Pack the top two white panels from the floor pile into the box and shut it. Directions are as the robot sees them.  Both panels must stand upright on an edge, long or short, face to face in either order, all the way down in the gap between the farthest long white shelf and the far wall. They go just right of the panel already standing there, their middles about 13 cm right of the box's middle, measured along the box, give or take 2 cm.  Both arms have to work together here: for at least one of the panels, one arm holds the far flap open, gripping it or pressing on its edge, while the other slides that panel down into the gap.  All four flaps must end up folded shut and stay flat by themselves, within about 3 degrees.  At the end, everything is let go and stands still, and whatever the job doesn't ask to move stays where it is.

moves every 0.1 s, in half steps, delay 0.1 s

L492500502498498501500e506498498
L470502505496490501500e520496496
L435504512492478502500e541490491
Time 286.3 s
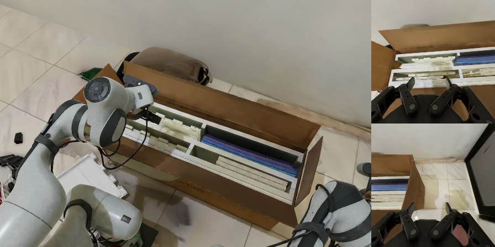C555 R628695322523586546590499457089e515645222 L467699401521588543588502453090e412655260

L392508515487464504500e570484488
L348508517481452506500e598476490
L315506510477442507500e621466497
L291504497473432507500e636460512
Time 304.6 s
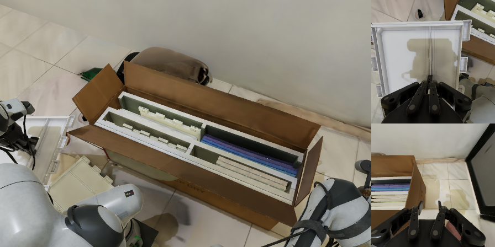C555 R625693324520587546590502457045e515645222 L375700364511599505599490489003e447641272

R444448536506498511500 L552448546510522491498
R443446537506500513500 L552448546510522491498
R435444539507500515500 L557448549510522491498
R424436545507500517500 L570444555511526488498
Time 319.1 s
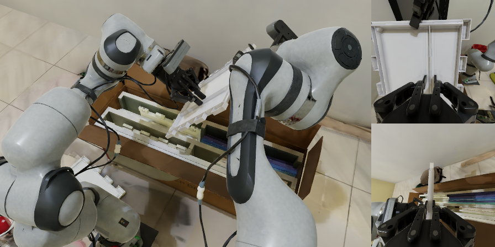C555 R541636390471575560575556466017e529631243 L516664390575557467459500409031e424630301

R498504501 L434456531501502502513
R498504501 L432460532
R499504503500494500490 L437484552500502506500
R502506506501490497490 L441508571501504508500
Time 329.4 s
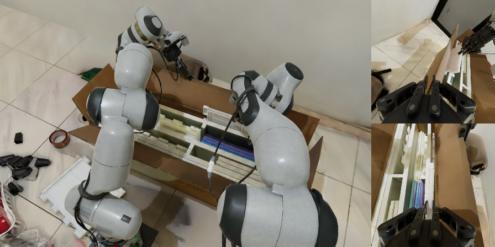C555 R554722413465592519541497591017e547631288 L510718466560569459502448415017e456659377

R493536525506496505490 L495502504
R493534525504496505490 L495502504
R493526525504498507490 L495502504
R492520528504498507490 L495502504
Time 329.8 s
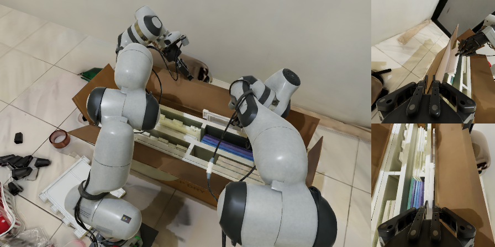C555 R554728413465592519541497591017e547632289 L510718466560569459502448415017e456659377

R494518527506498505490 L495502504
R493516525506496505490 L495502504
R493518525506496505490 L495502504
R493518525506496505490 L495502504
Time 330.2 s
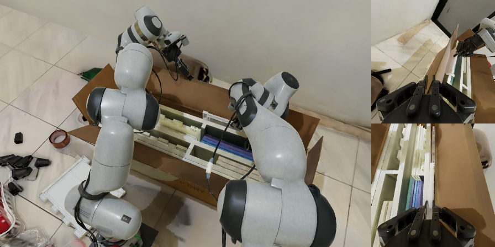C555 R554731413465592519541497591017e547632290 L510718466560569459502448415017e456659377

R493516525506496505490 L495502504
R493510525504496505490 L495502504
R491504526504498507490 L495502504
R492500528504498507490 L495502504
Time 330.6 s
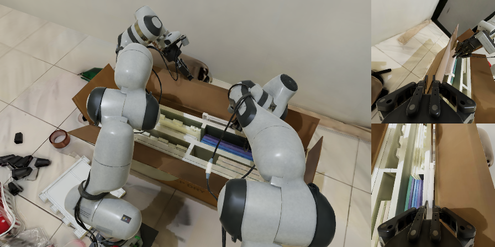C555 R554733413465592519541497591017e547632291 L510718466560569459502448415017e456659377

R494498527506498505490 L495502504
R494498527506496505490 L495502504
R493498525506496505490 L495502504
R495498523504498505490 L495502504
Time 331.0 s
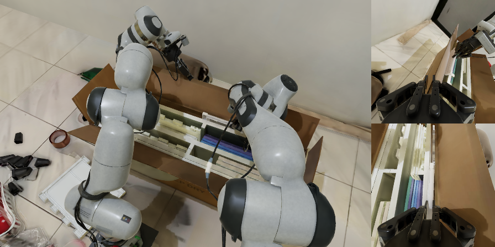C555 R553733414464591520541496591017e547632291 L510718466560569459502448415017e456659377

R498498521 L495502504
R501498516 L495502504
R502498512 L495502504
R501498504 L495502504
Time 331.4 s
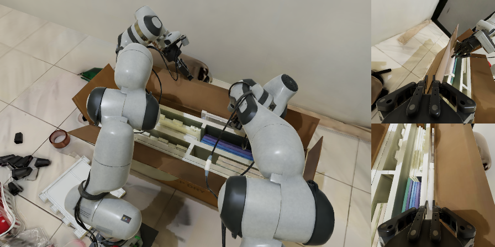C555 R553733416463591521540496591017e547633293 L510718466560569459502448415017e456659377

L495502504
R501498496 L495502504
R500498494 L495502504
R500498494 L495502504
R500498494 L495502504
R500498494 L495502504
R500498494 L495502504
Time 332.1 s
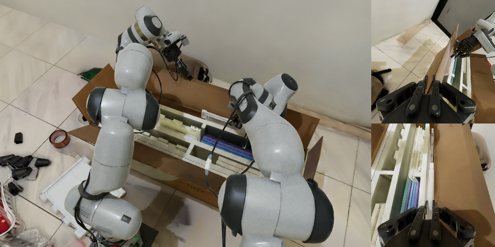C555 R553734417463590521540496591017e548633294 L510718466560569459502448415017e456659377

R501496496 L495502504
R499496496 L495502504
R499496496 L495502504
R499496498 L495502504
R499496498 L495502504
R499496498 L495502504
R499496496 L495502504
R499498496 L495502504
L495502504
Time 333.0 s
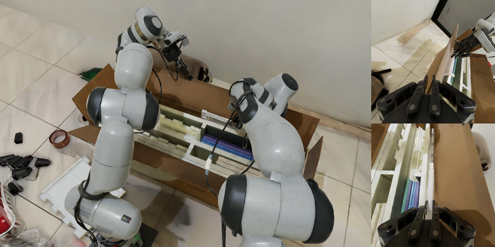C555 R553733417463590520540496592017e548633293 L510718466560569459502448415017e456659377

L495502504
L495502504
L495502504
R499510496 L495502504
R498514494 L495502504
R498518494 L495502504
R498522494 L495502504
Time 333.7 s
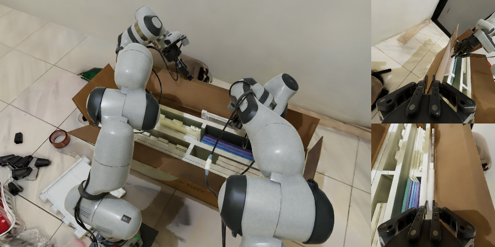C555 R553733416462590520540496592017e548633293 L510718466560569459502448415017e456659377

R498524494 L495502504
R499524496 L495502504
R500520500 L495502504
R501514504 L495502504
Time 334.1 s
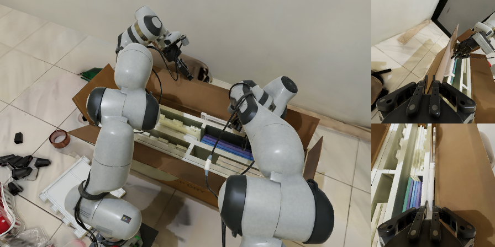C555 R552736415462590519540497592017e548633293 L510718466560569459502448415017e456659377

R502510506 L495502504
R502508508 L495502504
R502508508503500497514 L495502504
R502508508503500497506 L495502504
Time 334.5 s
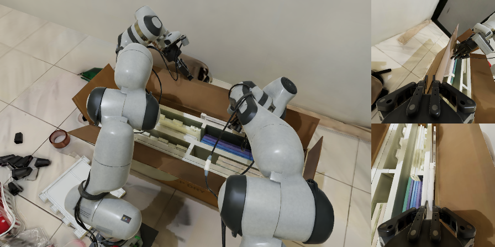C555 R552736414462590519540497592017e548633293 L510718466560569459502448415017e456659377

R502508506501500497506 L495502504
R501506502 L495502504
R500508500 L495502504
R500508500 L495502504
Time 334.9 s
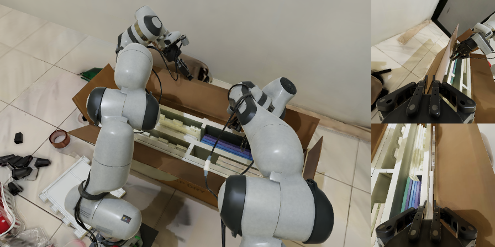C555 R552736415463590520540496592023e547633293 L510718466560569459502448415017e456659377

R500506500 L495502504
R500504500 L495502504
L495502504
L495502504
L495502504
L495502504
L495502504
R503502501 L495502504
R503504501 L495502504
R503502501 L495502504
L495502504
L495502504
L495502504
L495502504
L495502504
L495502504
L495502504
L495502504
L495502504
L495502504
L495502504
L495502504
R503482501 L495502504500500500533
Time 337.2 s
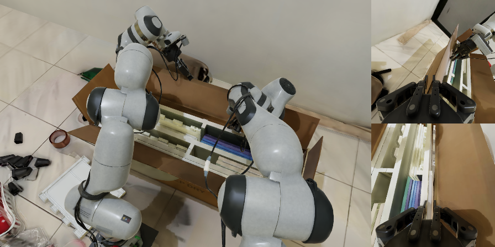C555 R552737415463591520539496592023e547633293 L510718466560569459502448415017e456659377

R502462499 L495502504500500500533
R499434498501502502522 L495502504500500500533
R494408494499502503522 L500498494500504500523
R492412488499502503522 L508494485499506498512
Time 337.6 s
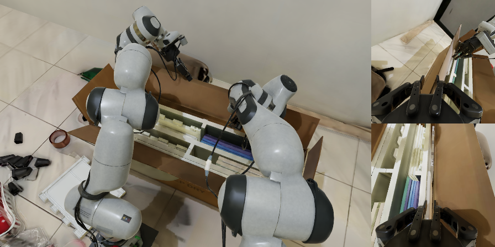C555 R553734417464591521539495592029e548633293 L508719468560570461505448415044e455660378

R489402478499500503509 L507480487499506498500
R488398470 L500472494499506498500
R487392466 L490468501
R488414468 L489474504
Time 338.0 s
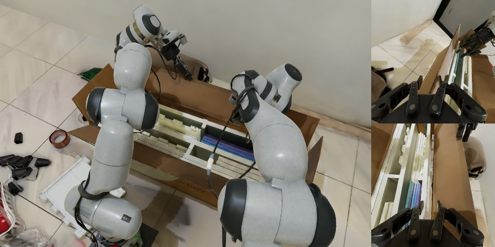C555 R553722417463591521539495592045e547632290 L509717468560570461504449414051e455660378

R487396466 L467456508497502499478
R486378462499502503500 L450436514497502499478
R485374461497506503500 L439432492497502499479
R487378460497508505500 L438434469499502498494
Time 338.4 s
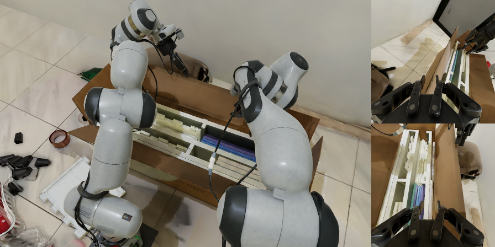C555 R552708415463591521540495592045e546631285 L504711469559570461504449414032e452661379

R487390460497510505500 L441444445
R490426468497508505500 L462460445
R490436468497510505500 L458462427
R490440468496514508500 L453462416
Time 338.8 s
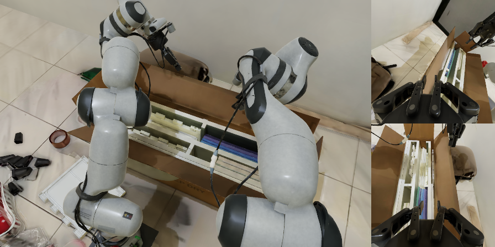C555 R551694412463590522544496590045e545630281 L496703467560570462505449414029e449657377

R489434464495516510500 L443462405499506498500
R489442466497514509500 L454468414499506496500
R487440464497516511500 L452468408
R486442462496522514500 L451470404499504498500
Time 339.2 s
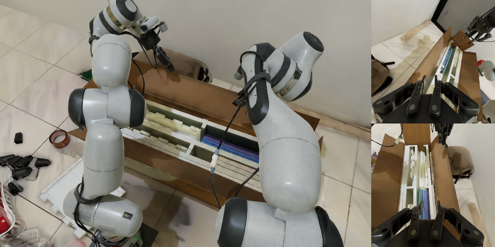C555 R551686410463590524551499586045e545629278 L488697459560570461505449414029e446649369

R483438459495526516500 L445470400
R482448464497520516500 L458476413
R480444464497520518500 L455478409500500500500
R478444463498524521500 L450480407501498502500
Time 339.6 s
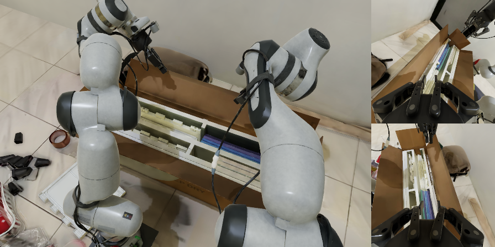C555 R552681408463589525560502580045e544629275 L481692452560570462506448415029e444643362

R477440461497528524500 L442482403499498504500
R477436459497530524500 L437482400502494506500
R475434455497530524500 L435484401502490506500
R475436453497530524500 L436488403502488508500
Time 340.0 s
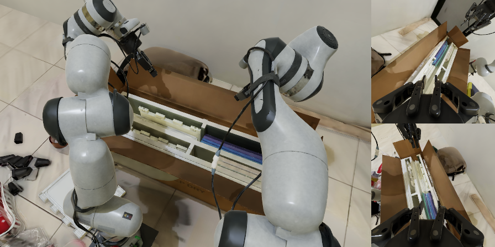C555 R552675406461588529570508571045e543628272 L471689443558572463511448415029e440637352

R475438453497532524500 L434492403501484510500
R475440453497532524500 L434498403500480513500
R474444452497532524500 L435502407500478513500
R474444450497530524500 L433506408498476513500
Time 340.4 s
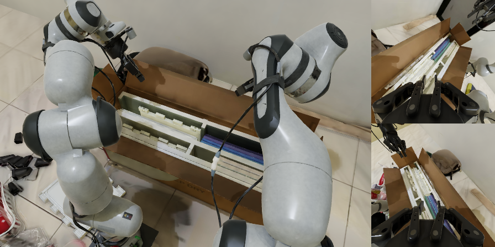C555 R551667403461586534581514557045e542628267 L460686434557576469522449417029e436632339

R474446450498530526500 L431510408499474515500
R472446450498530526500 L430514411499474517500
R474446450497530524500 L429516414499474517500
R474448450497530524500 L430516413502472518500
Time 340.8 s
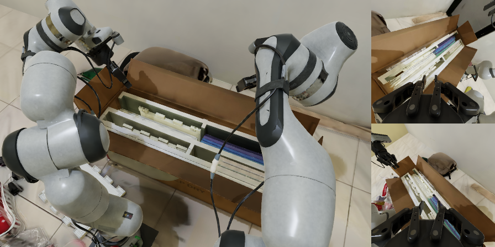C555 R551660400460583538588522543045e541628262 L447685425553581475538451422029e431629326

R472448452497530524500 L431518415502472518500
R470448453497530524500 L431518415502472520500
R470448453497532524500 L434520416500474521500
R470450453497530524500 L434520418500474521500
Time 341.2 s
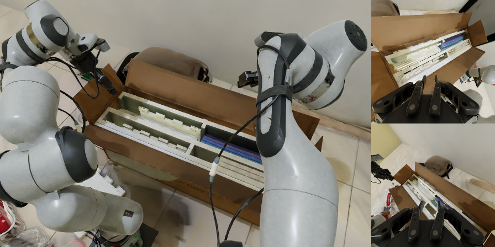C555 R550653397461582543592529527045e539628258 L434686416548586483555455430029e428628313

R472450450499530523500 L435520420500474521500
R472450450499530523500 L433522421500472521500
R474450452499530523500 L434522422501474523500
R472450452499530523500 L434522422501474523500
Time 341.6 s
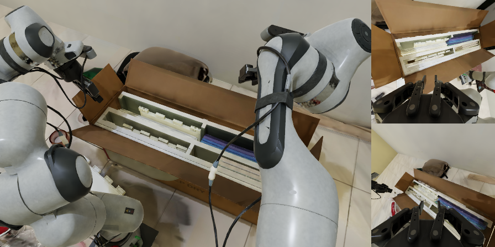C555 R550645394463580548593536511045e537629254 L422686407542590489570460440029e427630302

R473450454499530523500 L434522422501474523500
R473452454497530524500 L434524424501474523500
R473450454497530524500 L434524424502474525500
R475450455499530523500 L434524424502474525500
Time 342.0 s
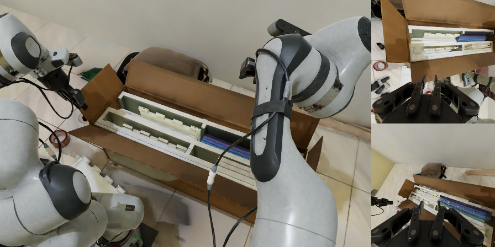C555 R549639390466578552590543495045e534629250 L409687399533594493582468453029e428631293

R475448455499530523500 L437524426502474525500
R475446455499530523500 L437528428502472525500
R474442458498530521500 L435534428501470523500
R475446460498526521500 L443536434500474521500
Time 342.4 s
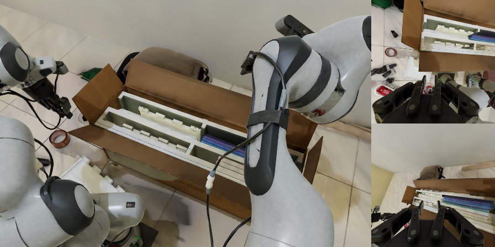C555 R548632386470577557583550477045e531630246 L396688389522597498593478469029e432634285

R476454464500520519500 L448546435500472521500
R479460467499516517500 L448554435499470523500
R480470471500512515500 L461552443500474519500
R480478475500506513500 L465560444500472519500
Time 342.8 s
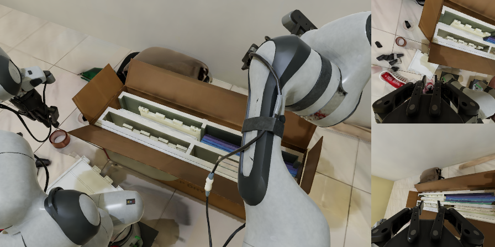C555 R548627384472576559578554468045e530631245 L386691382515599499598485484029e435636281

R480484477501502510500 L465570444500470519500
R480488477501500508500 L474564452499474517500
R481488479502498508500 L479574452499472515500
R481488479502498508500 L481584454499470515500
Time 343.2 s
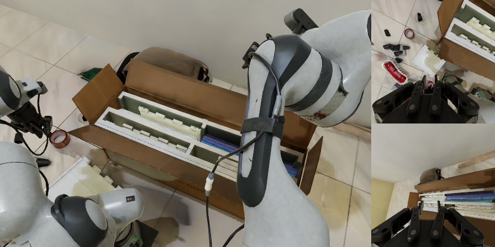C555 R548626384472576559576555466045e529631244 L379698376509600500600491501029e439637277

R481490481502498506500 L487578460498474513500
R489494485 L494588460498474513500
R493500490 L496594461499472511500
R499504496 L499592465499472511500
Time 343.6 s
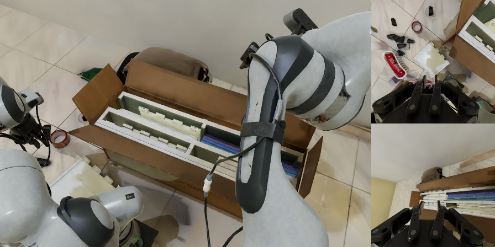C555 R545624381470575559575557467045e528632243 L374708372505600500598495519029e443638276

R502508499 L506598467499472509500
R503508501 L509602468499472509500
R503506501 L512608471501472508500
L513582475500482506500
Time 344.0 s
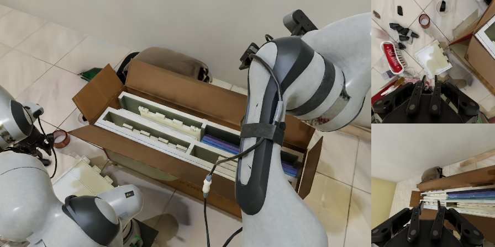C555 R545625381470575559575557466045e528632243 L372721369503600500593497536029e446638276

L516584476500482506500
L514590477500478506500
L514602477499474504500
L514590479497480505500
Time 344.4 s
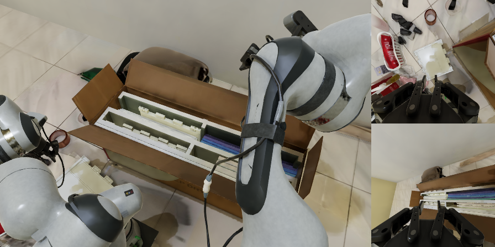C555 R545625381469575559575557466045e528632243 L373731367502600501587498549029e448638277

L514594477497480503500
L510600478497478503500
L509610476497474503500
L510594478496480501500
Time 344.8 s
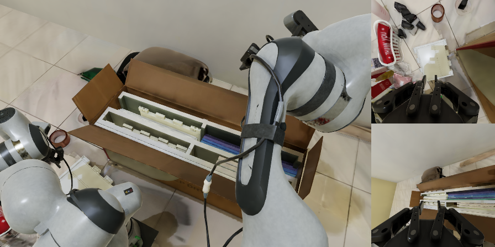C555 R545625381470575559575557466045e528632243 L373743366501600502579498561029e448637280

L512598477496480501500
L513600481496480501500
L513610481496476501500
L515592481496484501500
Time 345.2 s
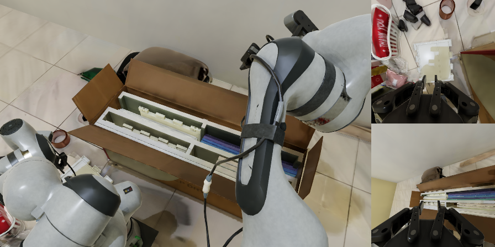C555 R545625381470574560575557466045e528632243 L373755365501600502570498571029e446634286

L517594488496488501500
L520596496496492501500
L524606503496492501500
L525586498
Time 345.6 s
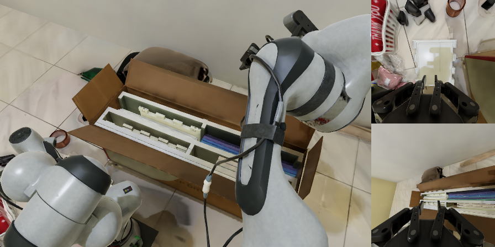C555 R545625381470574559575557467045e528632243 L373767365500600502563499578029e440630295

L530588507
L535590518
L541598529
L541584523
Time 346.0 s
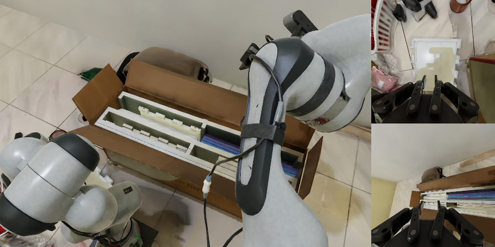C555 R545625381470574559575557467045e528632243 L373778367498600501561501579029e432628308

L540584519
L535576516
L529570518
L525562513499506498500
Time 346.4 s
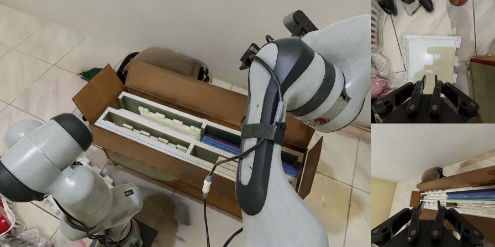C555 R545625381470574560575557467045e528632243 L377789371499600501560500580029e425629324

L521556508497508499500
L520540502497508499500
L519534500497508499500
L519526500499508498500
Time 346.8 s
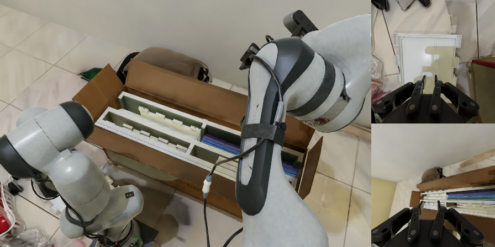C555 R545625381470574560575557467045e528632243 L378796374499600500560500580029e422632336

L520524498499508498500
L520524496499506498500
L517524493
L514524491
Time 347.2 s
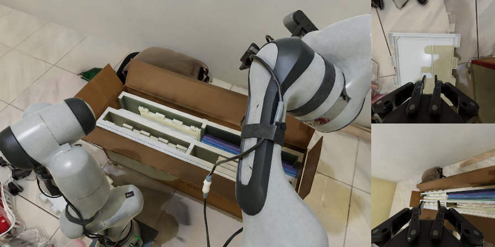C555 R545625381470574560575557467045e528632243 L379799376500600500560500580029e421634341

L511520488500506500500
L510514486500506500500
L512510484500506500500
L512506484500506500500
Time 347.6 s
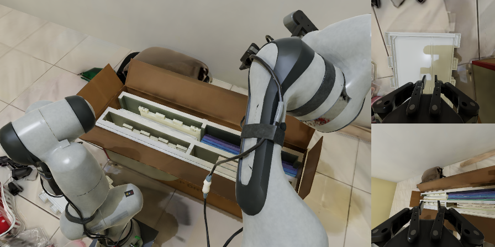C555 R545625381470574560575557467045e528632243 L379801377500600500560500580029e419635344

L512504484500506500500
L512502484499506498500
L512502484
L512502484
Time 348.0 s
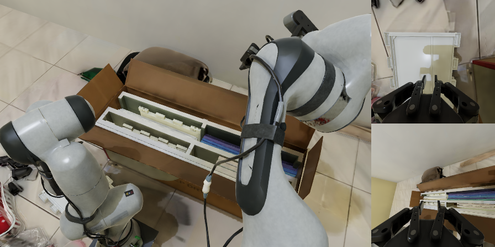C555 R545625381470574560575557467045e528632243 L380801376500600500561500579029e419635344

L509500489
L506498494
L504496499
L501496502
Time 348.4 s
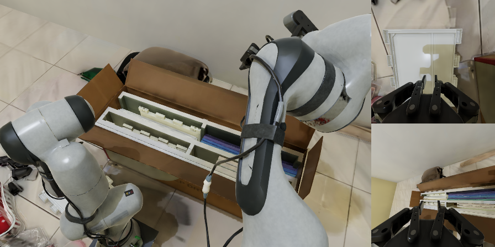C555 R545625381470574560575557467045e528632243 L381802374500600499562500578029e419635344

L501496502
L501496502
L501496502
L501496502
L501496502
L501496502
L501496502
L501496502
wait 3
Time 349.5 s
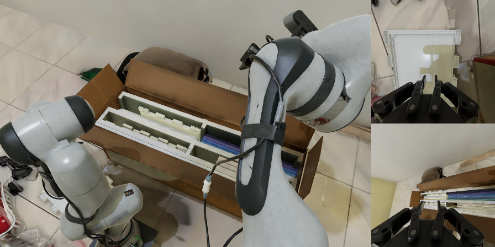C555 R545625381470574560575557467045e528632243 L381801375500600500563500578029e419635344

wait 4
L500506500
L501512502
L501514502
L499520503
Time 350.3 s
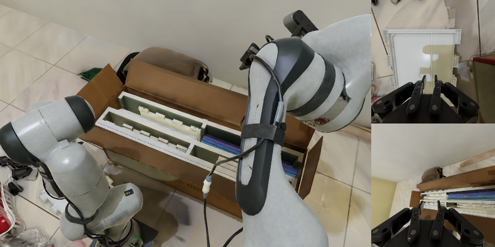C555 R545625381470574560575557467045e528632243 L381802375500600500562500578029e419635344

L496526501
L494528500
L492534501
L492538501
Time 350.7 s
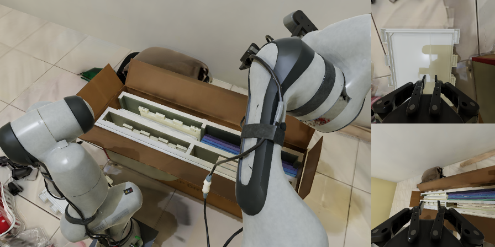C555 R545625381470574560575557467045e528632243 L382802375501600501562499578029e418635344

L490538501
L490540503
L489540506
L488540508
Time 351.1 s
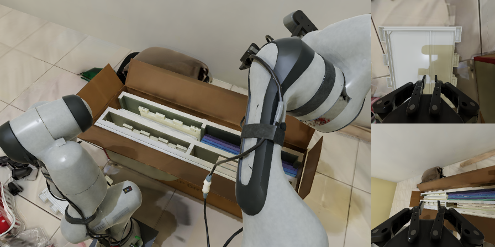C555 R545625381470574560575557467045e528632243 L382804375501600501562499578029e417637346

L488542508
L488542508
L490542507
L490542507
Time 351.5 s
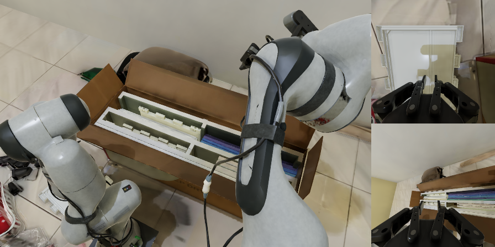C555 R545625381470574560575557467045e528632243 L382807375500600501562499578029e414638348

L492542509
L492542509
L492542509
L492544507
